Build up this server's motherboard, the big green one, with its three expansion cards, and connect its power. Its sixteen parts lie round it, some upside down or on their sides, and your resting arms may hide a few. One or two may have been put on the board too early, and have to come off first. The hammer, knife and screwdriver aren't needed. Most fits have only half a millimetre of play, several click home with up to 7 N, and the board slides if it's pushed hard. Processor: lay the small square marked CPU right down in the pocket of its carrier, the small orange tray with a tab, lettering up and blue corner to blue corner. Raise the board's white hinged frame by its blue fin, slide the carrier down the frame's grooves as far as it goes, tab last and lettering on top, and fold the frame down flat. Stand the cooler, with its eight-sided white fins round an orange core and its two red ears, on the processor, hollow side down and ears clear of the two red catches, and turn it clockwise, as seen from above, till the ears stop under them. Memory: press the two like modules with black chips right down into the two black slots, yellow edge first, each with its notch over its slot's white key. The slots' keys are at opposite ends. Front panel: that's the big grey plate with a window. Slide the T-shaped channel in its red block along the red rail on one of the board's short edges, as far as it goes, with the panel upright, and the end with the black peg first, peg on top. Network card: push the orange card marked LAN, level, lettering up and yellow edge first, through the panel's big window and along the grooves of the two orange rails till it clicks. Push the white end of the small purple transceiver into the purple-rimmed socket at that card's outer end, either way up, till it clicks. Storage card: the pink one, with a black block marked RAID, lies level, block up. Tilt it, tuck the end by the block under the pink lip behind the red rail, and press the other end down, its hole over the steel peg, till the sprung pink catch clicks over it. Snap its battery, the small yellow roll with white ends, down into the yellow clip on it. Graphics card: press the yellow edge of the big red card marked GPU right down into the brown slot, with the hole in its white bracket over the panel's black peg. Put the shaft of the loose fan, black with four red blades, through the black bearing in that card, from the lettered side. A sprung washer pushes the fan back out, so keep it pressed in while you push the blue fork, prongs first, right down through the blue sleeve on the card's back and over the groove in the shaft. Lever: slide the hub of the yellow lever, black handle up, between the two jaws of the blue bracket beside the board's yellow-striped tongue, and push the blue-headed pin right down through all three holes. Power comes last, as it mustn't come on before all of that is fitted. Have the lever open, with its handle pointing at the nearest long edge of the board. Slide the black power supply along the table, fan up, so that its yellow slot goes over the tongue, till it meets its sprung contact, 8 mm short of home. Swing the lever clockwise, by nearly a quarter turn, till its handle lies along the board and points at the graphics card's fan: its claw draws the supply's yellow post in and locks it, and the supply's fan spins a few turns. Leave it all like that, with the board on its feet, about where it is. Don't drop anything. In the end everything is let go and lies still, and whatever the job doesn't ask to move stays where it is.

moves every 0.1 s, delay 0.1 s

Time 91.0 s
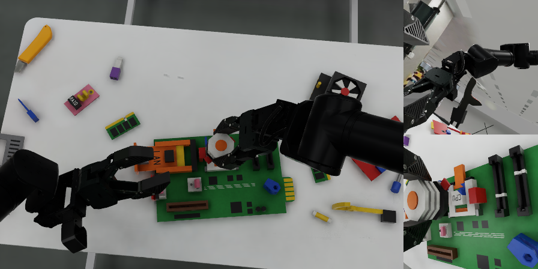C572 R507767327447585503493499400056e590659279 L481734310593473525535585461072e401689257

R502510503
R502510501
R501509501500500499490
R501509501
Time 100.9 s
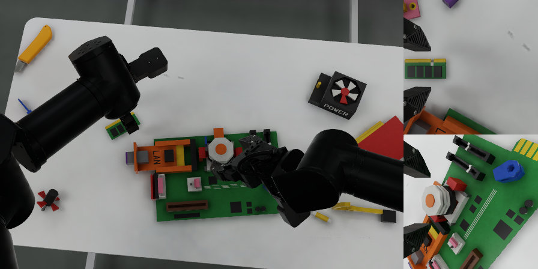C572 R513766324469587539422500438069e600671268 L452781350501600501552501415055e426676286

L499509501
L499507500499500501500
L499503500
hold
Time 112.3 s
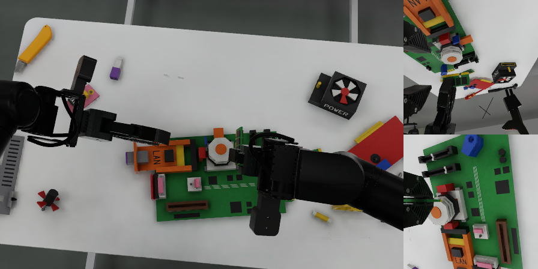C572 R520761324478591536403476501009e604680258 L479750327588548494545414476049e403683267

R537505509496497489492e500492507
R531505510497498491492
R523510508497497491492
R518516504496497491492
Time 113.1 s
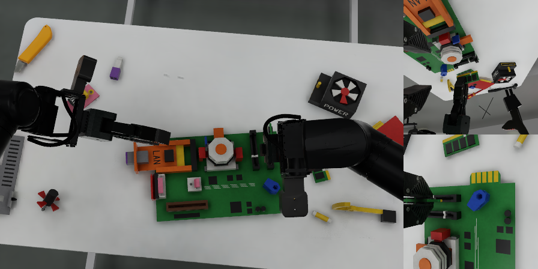C572 R538770327497597526400499494009e601676264 L479750327588548494545414476049e403683267

R502509500 Le498495502
R501509500 L497503499
R500509499 L498502499
R500509499 L499501500
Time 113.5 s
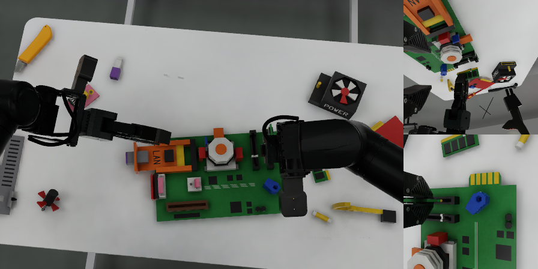C572 R539773328498597526400500494009e600677265 L479750327588547494545414475049e403682267

R501509499
R501506499
R501503499
hold
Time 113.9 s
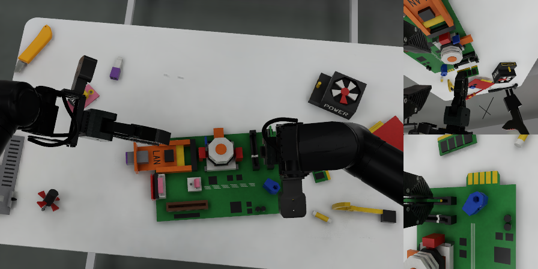C572 R539775328498597526400500494009e599678265 L479750327588548494545414476049e403682267

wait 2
R500503500
R500504501
R500507501
R500509500
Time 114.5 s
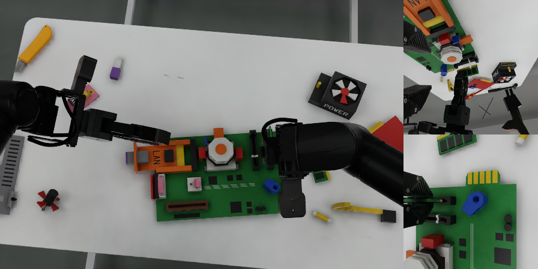C572 R539776328498597526400500494009e598678265 L479750327588548494545414476049e403682267

R500510499
R500510499
R500510499
R500509500
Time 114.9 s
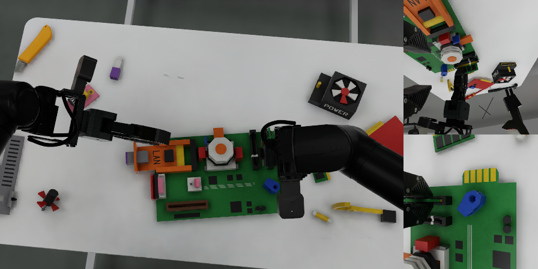C572 R539780328498597526400500494009e597679265 L479750327588548494545414476049e403682267

R500506499
R501506499
R501507499
R501508497
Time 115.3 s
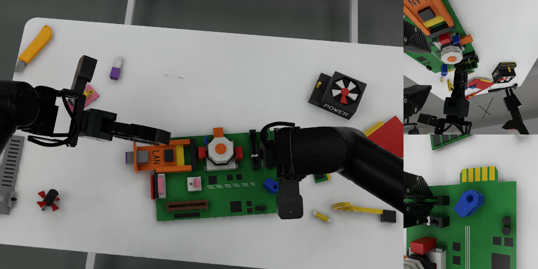C572 R539782328498596526400500494009e596680265 L479750327588547494545414476049e403682267

R502507496499500499492
R502506496
R500500500500500500492
hold
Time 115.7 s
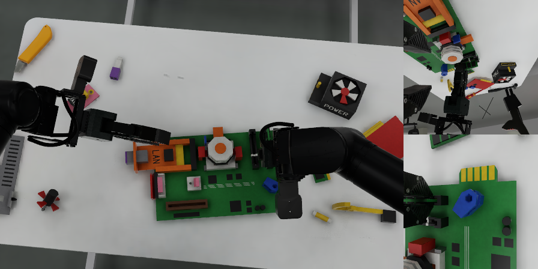C572 R539783329498596526400500494009e596680265 L479750327588547494545414476049e403682267

hold
hold
R500501499500500500514
R500501499500500500509
R500501499500500500507
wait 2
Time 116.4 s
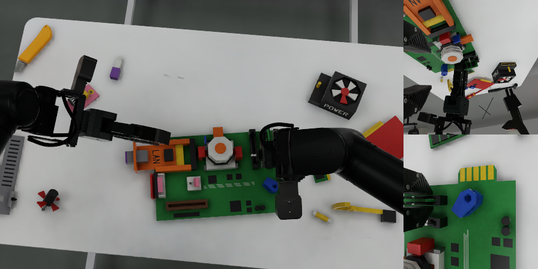C572 R538783328498596526400500494017e596680265 L479750327588547494545414476049e403682267

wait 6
R500482496
R501465491
R511464493497497500537
R522471495495495499537
R533486502494495498528
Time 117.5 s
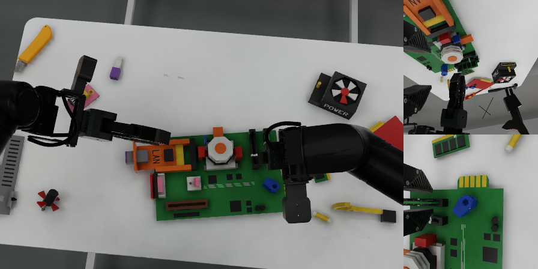C572 R541773324498597522400500491034e601676264 L479750327588547494545414476049e403682267

R535499504492494498511
R539506505491495498500
R538507505492495498500
R535506504493495498500
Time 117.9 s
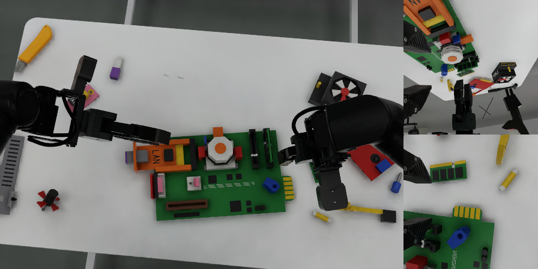C572 R555773323498599510401500483053e602670267 L479750327588547494545414476049e403682267

R530504503493496498500
R524503504495497498500
R514507504497498498500
R507510502
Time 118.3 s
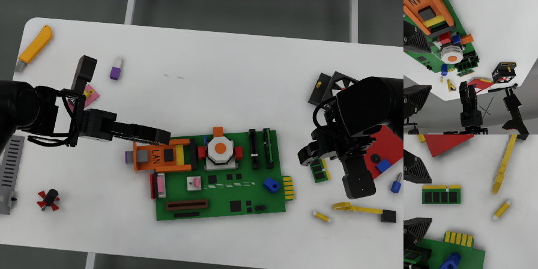C572 R566776324499600502403500477053e599667271 L479750327588547494545414476049e403682267

R502510501
R503509501
R501509499
R501508499
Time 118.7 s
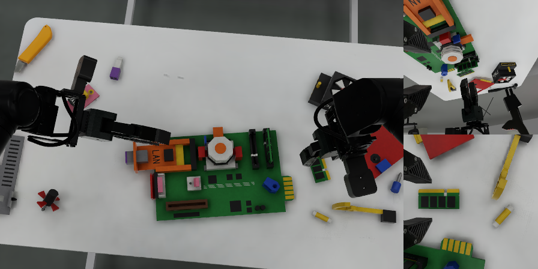C572 R567779325500600501403500477053e596668272 L479750327588547494545414476049e403682267

R501508500
R501508500499499500500
R501506500
R501502500
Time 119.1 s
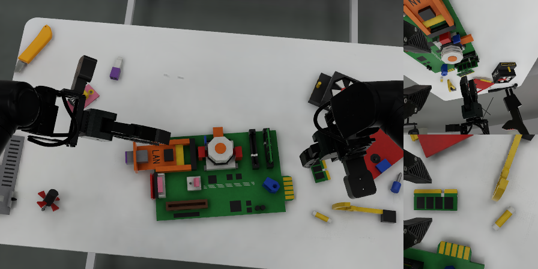C572 R568783324500600500403500476053e595669272 L479750327588547494545414476049e403682267

hold
hold
hold
R500510500
R501520501
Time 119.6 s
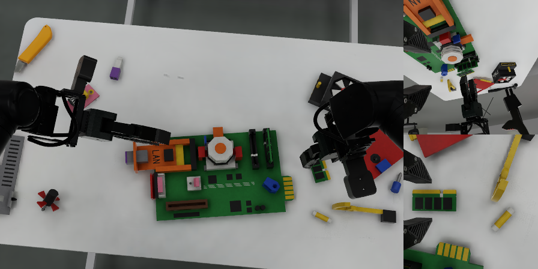C572 R568783325500600500403500476053e594670273 L479750327588547494545414476049e403682267

R501519499
R501513498
R500506500
R499502500
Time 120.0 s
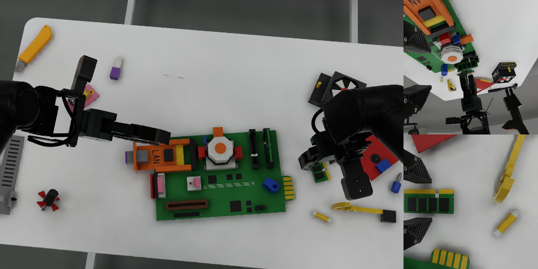C572 R568789325500600500403500476053e590672273 L479750327588547494545414476049e403682267

R500500500500501500473
R500500500500501500473
R500501500500501500479
R500501500500500500489
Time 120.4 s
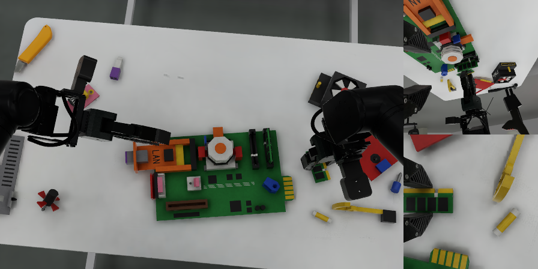C572 R568789325500600500403500476037e590672273 L479750327588547494545414476049e403682267

R500500500500500499490
R500500500500500500489
R500489500
R500478500
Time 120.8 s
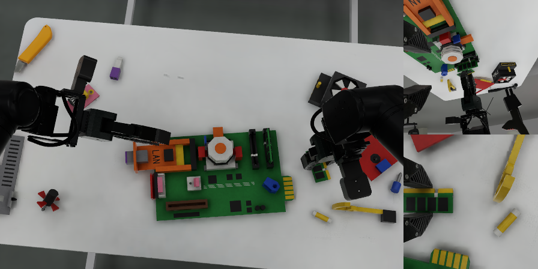C572 R568789324500600500403500476037e591672273 L479750327588547494545414476049e403682267

R500465503
R498459504
R499473504
R499490504
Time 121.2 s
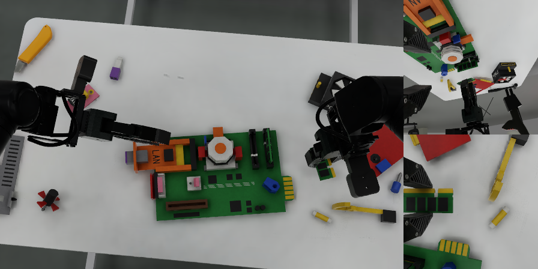C572 R568777324500600499403500477037e596668272 L479750327588547494545414476049e403682267

hold
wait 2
R488495497498502506490 L506501496507502498500
R476491494496503513490 L511502493514504496500
R472490494496504515490 L515504487517505496540
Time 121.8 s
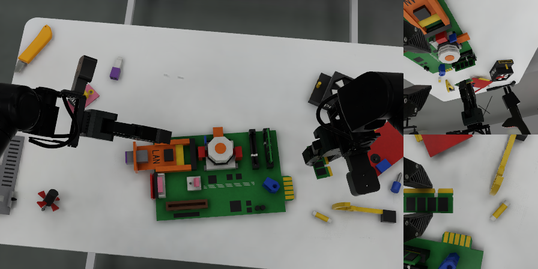C572 R564775323494600497403493478037e597667272 L480750327589546496543415469049e401682265

R473490494496505515490 L515504486517505496540
R471491493495505516490 L515503486517505495533
R473491492495504516490 L515503487516505495515
R472491493495504515490 L515504487516505496505
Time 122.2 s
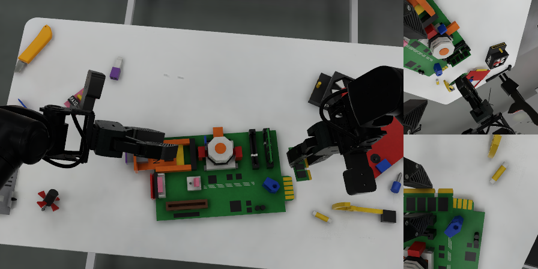C572 R552771321471595492406470485037e598667271 L486751324591541502535424445089e397685257

R472491492495504515490 L516504487517505496500
R471491492495504516490 L516504485517505495500
R470491492495504516490 L515504485516505495500
R471491493495505515490 L515505486516505496500
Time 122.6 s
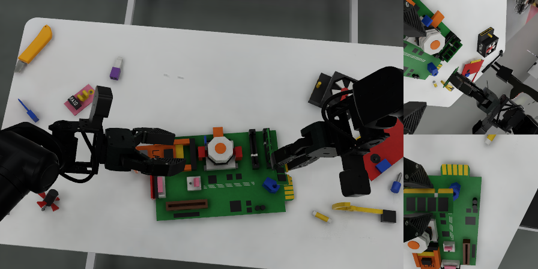C572 R540767318449585488415448492037e598669271 L492752320594534506527439425092e397688251

R470491492495505515490 L517504486516505496500
R470491492495504516490 L518504486516506495500
R472492493496504515490 L515504487515505495500
R484496496497503509490 L509504492509502497500
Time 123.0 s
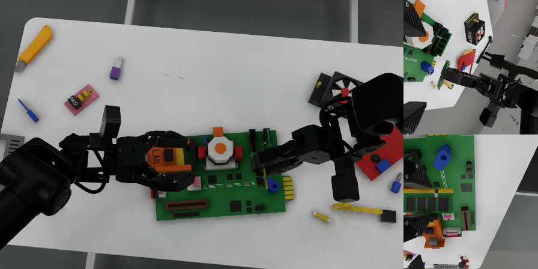C572 R528763315431571486428430501037e597672270 L498752316596527506517458411092e399692247

R486497496498502507490 L507504493507502498500
R485496497498502508490 L508503494508502498500
R485496496498502508490 L508503493507502498500
R489497497498502506490 L507503494506502498500
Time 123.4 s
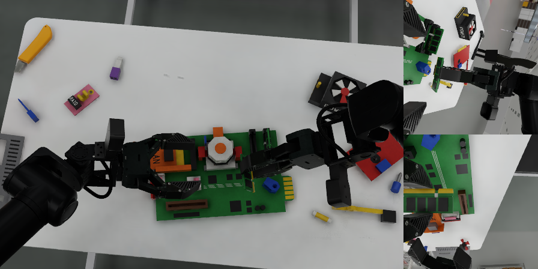C572 R522761313423562486437423506037e595674269 L501753314597523506513469406092e401695246

R491497499498501504490 L505502496504502499500
R495498500 L505503495504502499500
L506502495507502498500
L508503494507502498500
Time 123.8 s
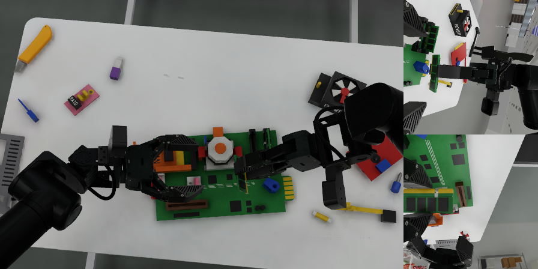C572 R519760312420558486441420508037e594676269 L502753313598520505510477403092e403697245

L508504494507502498500
L506502495506502498500
L503502496
L501502498
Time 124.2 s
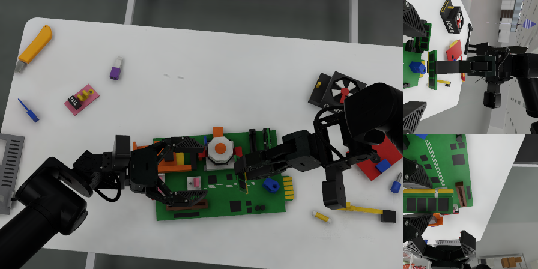C572 R519760312420558486441420508037e594676269 L505754311598517505507486401092e406700245

L501502498
L502501498
L501501498
hold
hold
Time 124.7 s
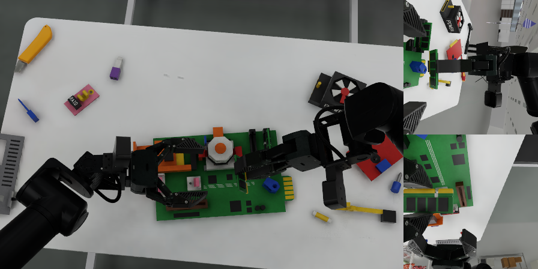C572 R519760312420558486441420508037e594676269 L505754311598517504507486401092e407700245

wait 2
L514502501
L525504501499499499500
L526502501
L519503502
L516502503
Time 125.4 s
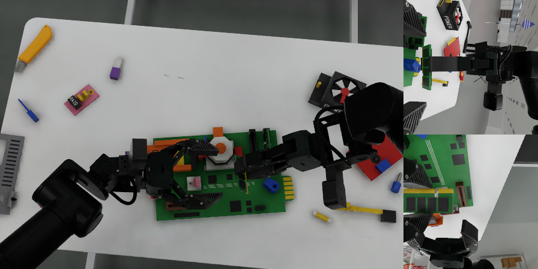C572 R519760312420558486441420508037e594676269 L513756310599516505507485401092e411702245

L514501502
L511501502
L509501502
L507501502
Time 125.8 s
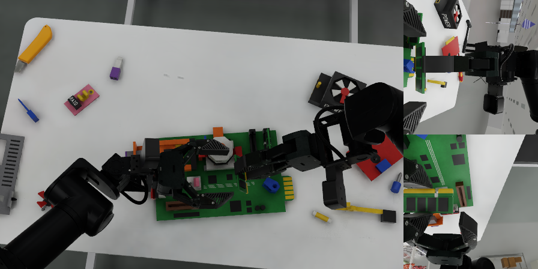C572 R519760312420558486441420508037e594676269 L519756311599516505507485401092e414704246

L504501502
L504501502
L506501502
L507501502
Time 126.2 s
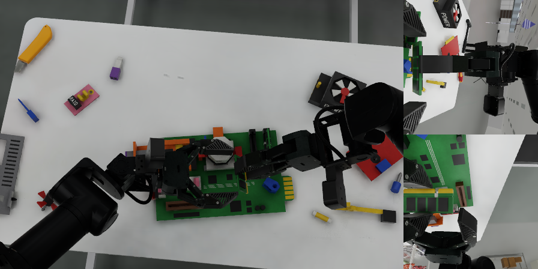C572 R519760312420558486441420508037e594676269 L521757311599516505507485401092e416704247

L504500502
L501500502
hold
L500500501500500500476
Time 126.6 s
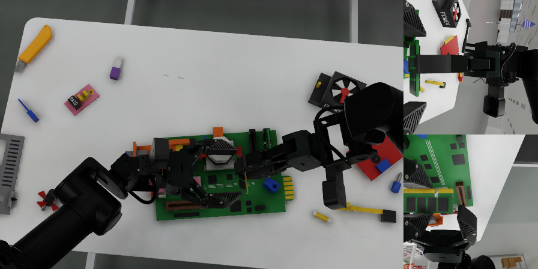C572 R519760312420558486441420508037e594676269 L522757311599516505507485401092e417705247

L500500501500500500476
L500500501500500500480
L500499501500500499489
L500499501500500499489
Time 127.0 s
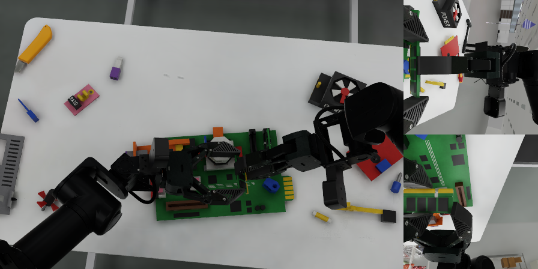C572 R520760312420558486441420508037e594676269 L522757311599516505507485401079e417705247

L500499500500500500489
hold
hold
hold
